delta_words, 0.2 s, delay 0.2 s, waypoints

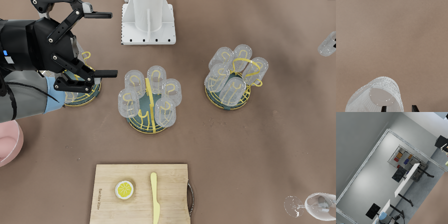R -66 276 235, 100 1 5, 3 82 -57, 87. L 824 718 691, 3 100 6, -44 7 -89, 37. Camera 815, 6 91 41, 100 -7 0

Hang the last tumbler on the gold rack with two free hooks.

R right 0 tipaway 0 L down 15 near 1 tipaway 0 close 37
